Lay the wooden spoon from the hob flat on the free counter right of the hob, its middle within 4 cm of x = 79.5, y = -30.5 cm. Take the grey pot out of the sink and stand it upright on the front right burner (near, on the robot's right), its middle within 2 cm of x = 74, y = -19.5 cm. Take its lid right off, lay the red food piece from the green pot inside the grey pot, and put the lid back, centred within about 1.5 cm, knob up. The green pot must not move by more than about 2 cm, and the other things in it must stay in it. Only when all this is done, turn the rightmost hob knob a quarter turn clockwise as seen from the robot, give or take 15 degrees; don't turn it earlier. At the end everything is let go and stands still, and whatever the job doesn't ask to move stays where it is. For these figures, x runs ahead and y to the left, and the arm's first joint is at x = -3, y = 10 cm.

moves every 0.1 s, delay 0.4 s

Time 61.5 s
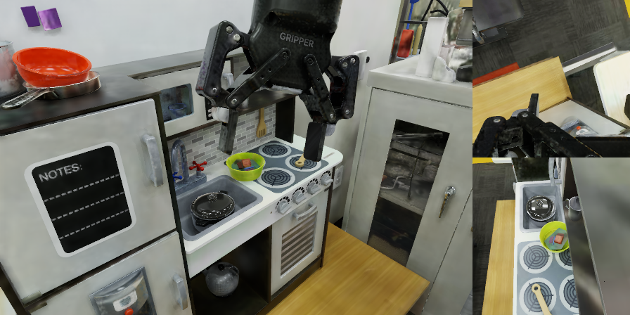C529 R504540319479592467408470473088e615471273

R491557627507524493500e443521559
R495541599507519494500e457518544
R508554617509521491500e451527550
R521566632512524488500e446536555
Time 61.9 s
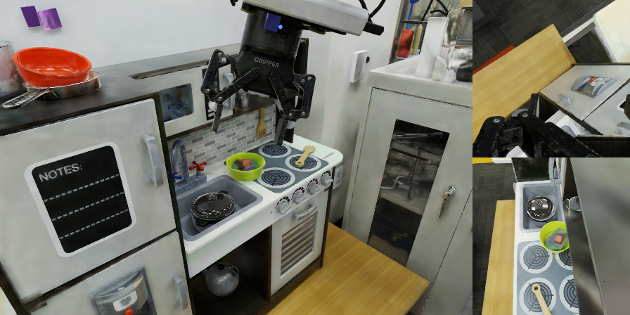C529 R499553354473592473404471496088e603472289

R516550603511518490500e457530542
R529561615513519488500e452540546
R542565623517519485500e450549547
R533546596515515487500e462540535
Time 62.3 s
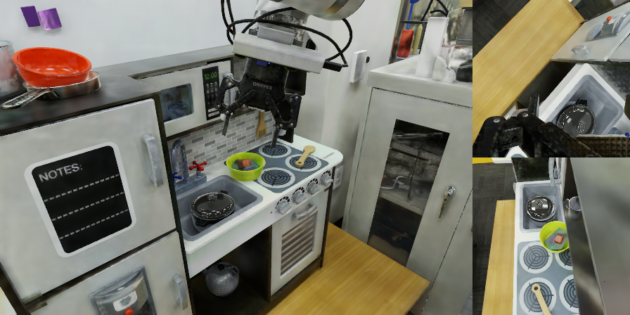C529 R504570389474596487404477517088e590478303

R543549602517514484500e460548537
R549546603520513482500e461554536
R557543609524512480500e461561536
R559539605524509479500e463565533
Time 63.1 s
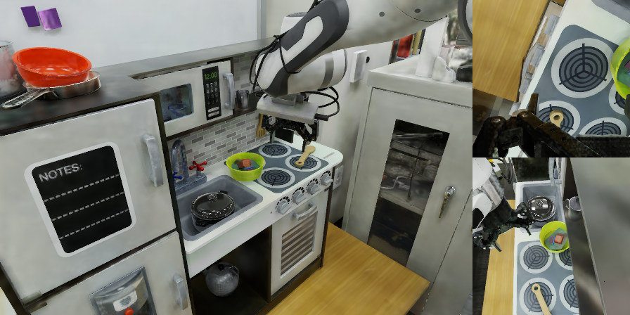C529 R536604450503597523410492543088e570503326

R504495524508500492500e490520504
R500491514505500495500
R499490509504500496500
R500490506503501497500
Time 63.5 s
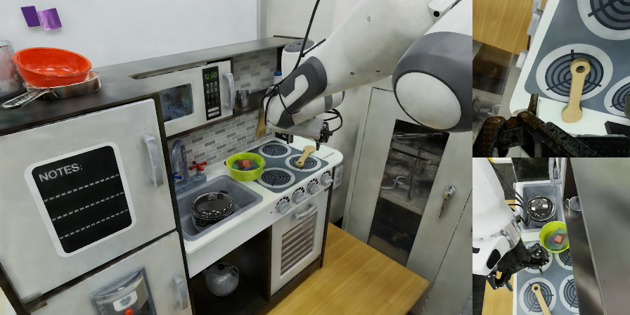C529 R548612468517591537411498545088e565516333

R501492505503501497500
R502493505503501497500
R502494504502501497500
R502494504502501497500
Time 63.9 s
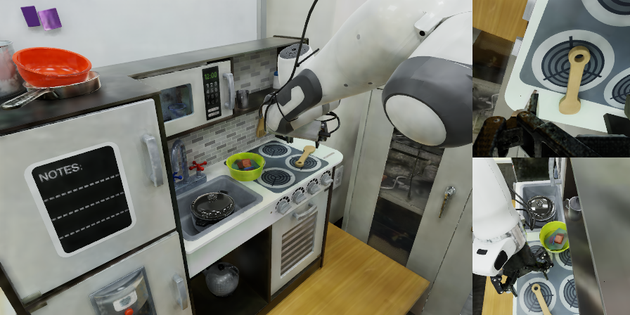C529 R548612470519590540410499544088e563519334

R502494504502501497500
R502494504502501497500
R502494504502501497500
R501495504502501498500
R500498502
R500500501
hold
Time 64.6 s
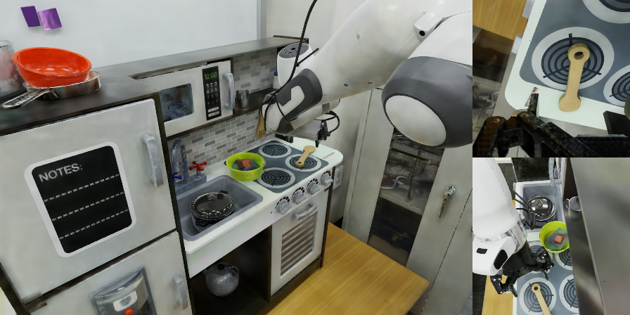C529 R548611470520589541410500545088e563519334

R502501501
R502500501
hold
hold
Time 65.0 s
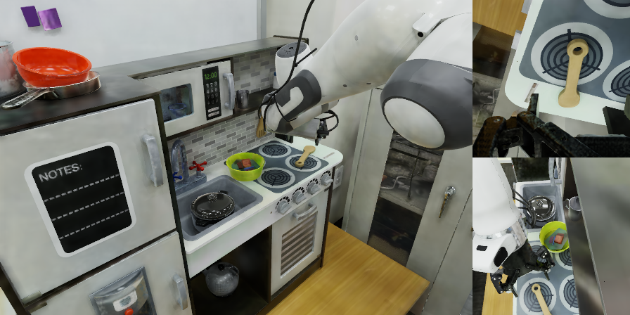C529 R548610471521589541411500545088e563519333

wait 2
R500505502500500499462
R500509504500500499462
R501518508500501500463
R503527513500501500479
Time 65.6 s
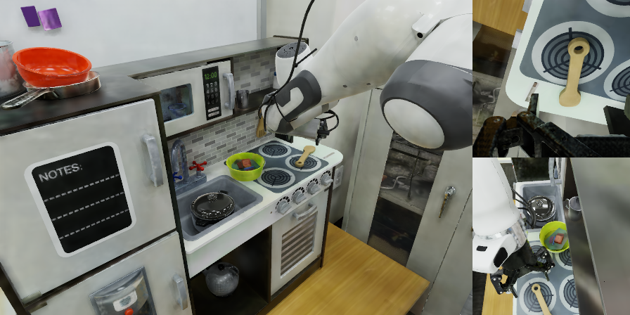C529 R548610471521588542411500545088e563520334

R505534518500501500494
R506539522
R504537521
R503532519499500503500
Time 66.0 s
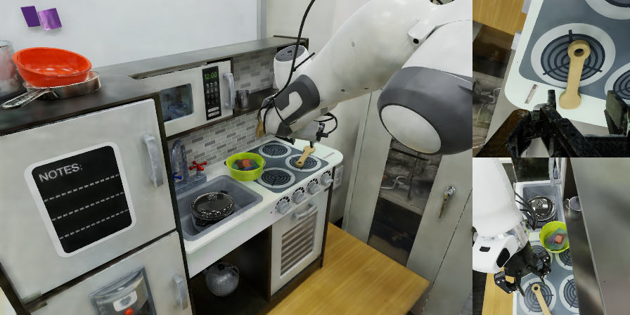C529 R548613472522588542411501546049e562523335

R500521515500500504500
R498512511500500505500
R496505507500500505500
R494501505499500505500
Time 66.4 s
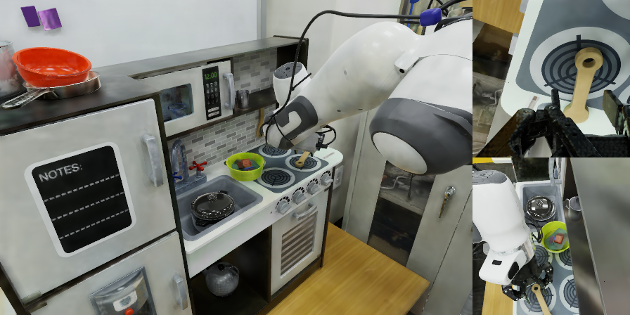C529 R551624476525587541411504546049e563531339

R495500503499500505500
R496501502499501505500
R497502501499501505500
R498502501499501504500
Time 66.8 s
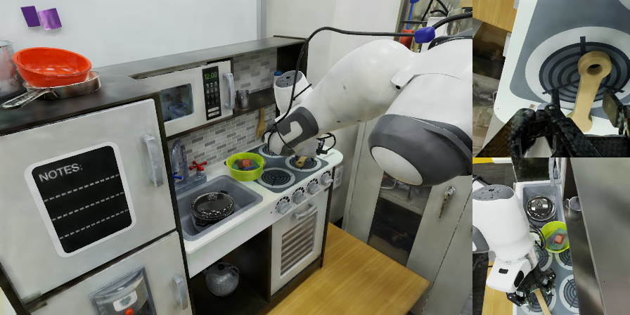C529 R552627478525587542411504546049e564535341

R498502501499500504500
R498502501499500504500
R498502501499500504500
R498502501499500504500
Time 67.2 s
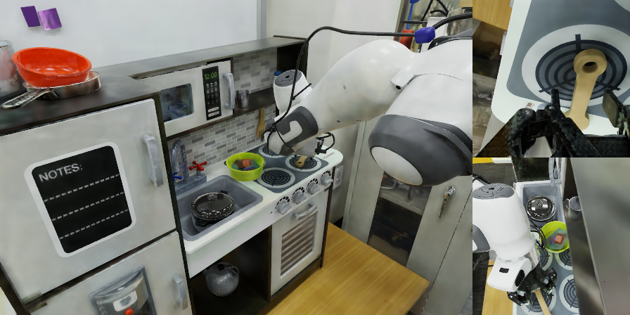C529 R551627479525587542411503546049e564535342

R498502501499500504500
R498502501499500504500
R498501501499500504500
R498500501
R498499501
R498498500
R497499500
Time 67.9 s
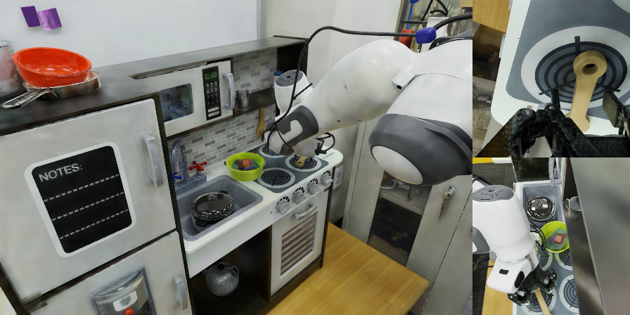C529 R551628479523588541412501547049e565535342

R498499499
R498499499
hold
hold
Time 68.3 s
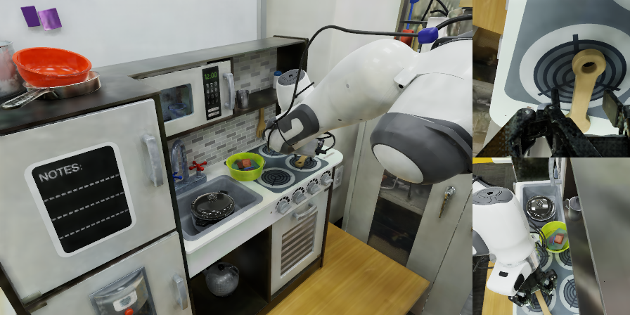C529 R551628479522588541412500548049e566535342

hold
hold
hold
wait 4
R500499499500500500460
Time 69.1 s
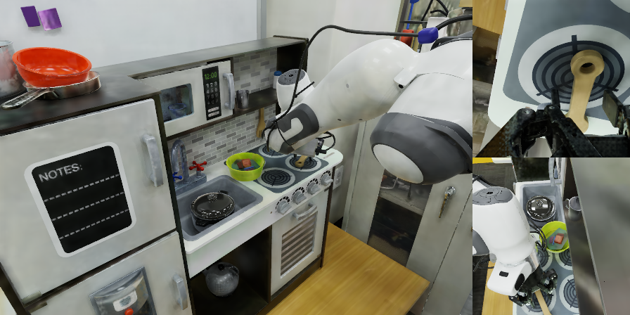C529 R551628479522588541411500546049e565535342

R500499499500500500460
R500499499500500500460
R500500499499500500467
R501500498499500500481
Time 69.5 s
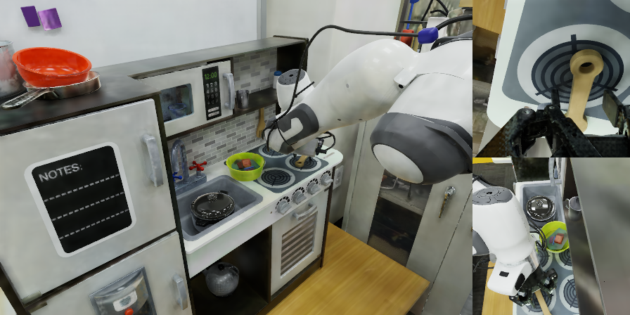C529 R551628479522588541411500546048e565535342

R501500498499500500482
R501500498499501500482
hold
hold
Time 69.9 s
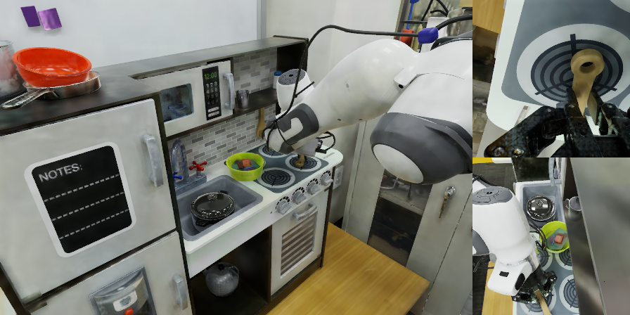C529 R551627479522588542411500546018e566535342

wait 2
R501495498
R502489497
R504479498500499500490
R506471497500496500490
R511470499499490499490
R516472501499484499490
R518482505499477500490
R520492509500471500490
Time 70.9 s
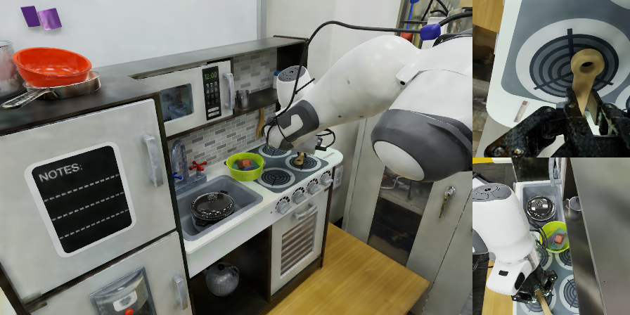C529 R550623480521588542411499545018e566533342

R522499511500468500490
R522502513500467500490
R520502513500467501490
R517500514500467501490
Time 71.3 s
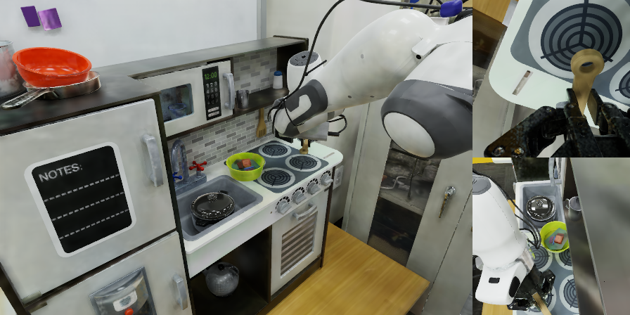C529 R554616482512589545403501525018e571526343

R515500514501468501490
R513500515501470501490
R510504517502475501490
R507510517502481501490
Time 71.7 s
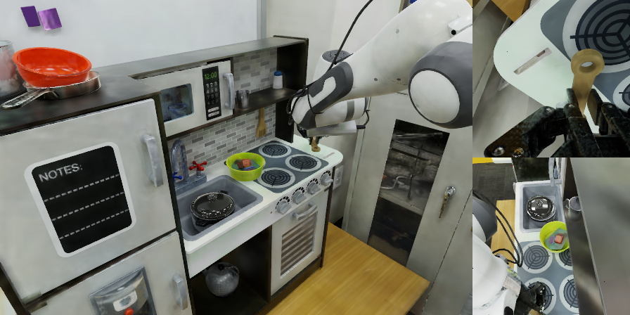C529 R561617486496589545400501491018e583523348

R504519517501488501490
R500528517501493500490
R498530517501496500490
R497529516
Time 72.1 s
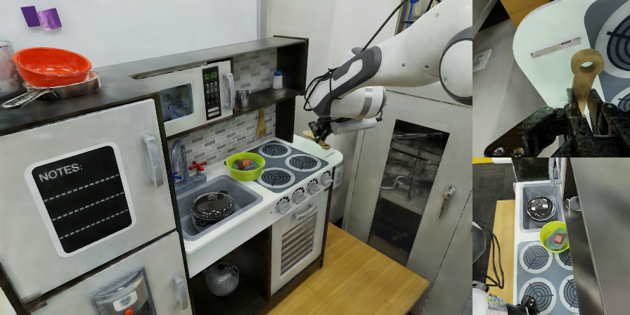C529 R566617489483589543407500463018e593523352

R498522514
R499516513
R500509511
R500506509
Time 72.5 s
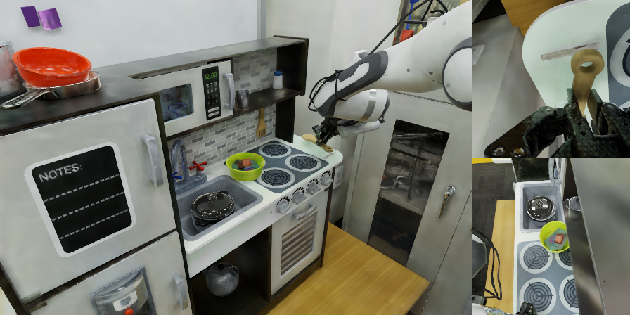C529 R567623491481589541409500458018e596528355

R500504507
R501504506
R501505506
R501506505
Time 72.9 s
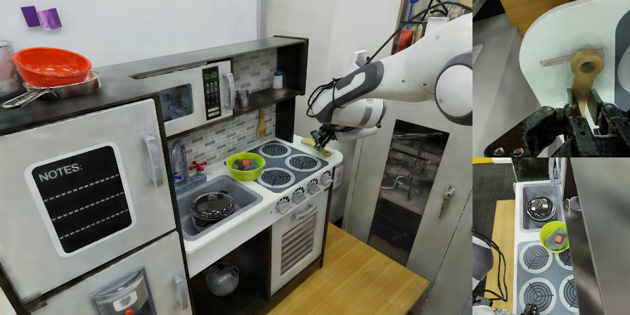C529 R567626493481589542409501458018e596532356

R501506505
R501506505
R501506505
R501506505
R501506505
R500504505
R499503503
R499500502
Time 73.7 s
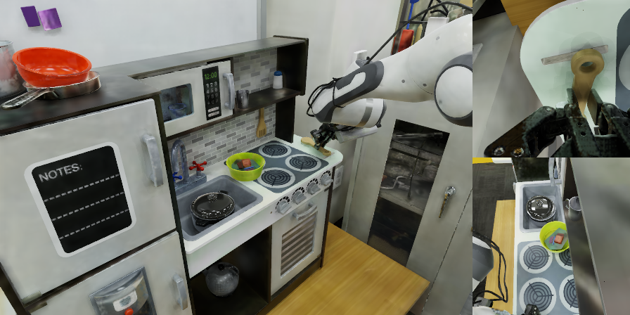C529 R567626493481589542410501457018e596533356

hold
hold
hold
hold
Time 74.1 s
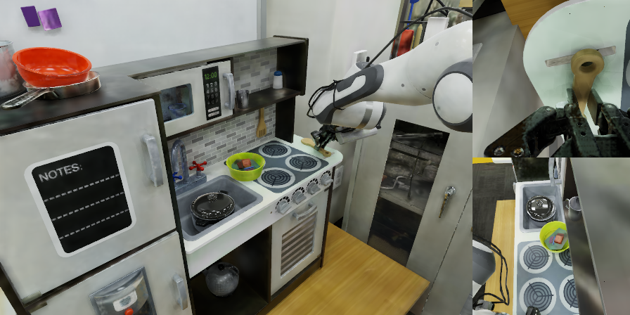C529 R567627495480589542410500457018e597535357

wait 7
R499499499500500500522
R499499499500500500522
R499499499500500500522
R500499499500500500513
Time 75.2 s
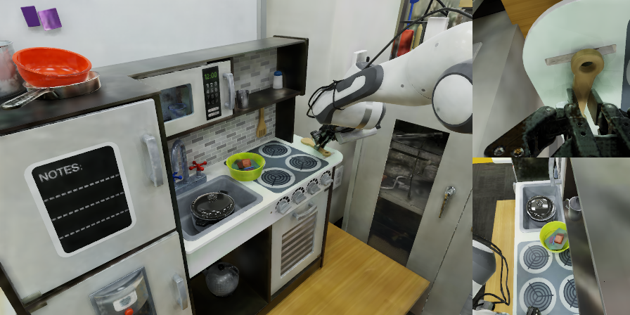C529 R567627495480588542410500457018e597535357

hold
hold
hold
hold
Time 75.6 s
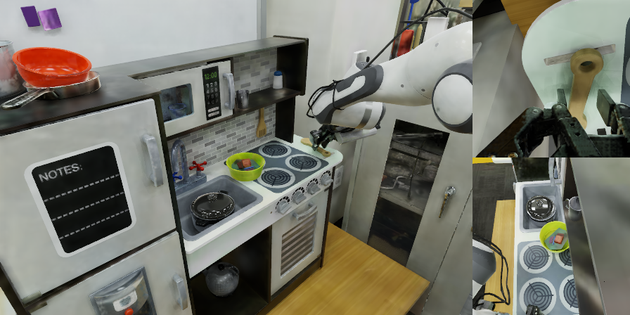C529 R567627495480588542410500457040e597535357

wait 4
R501496497
R502492494
R503480487
R503470481
R495461470499499500500
R486456461498498499500
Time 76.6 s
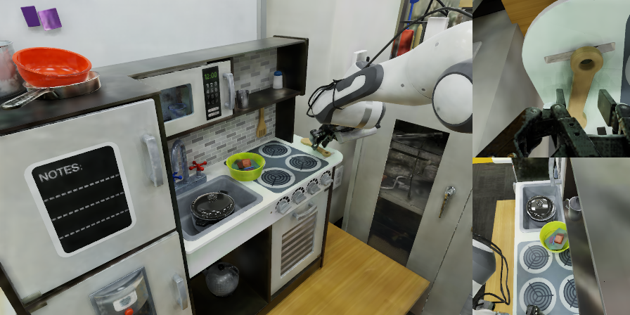C529 R567626495480588543410500457040e597534356

R469462450497497499510
R455471442497496498510
R446485436497496497509
R443495435497497497500
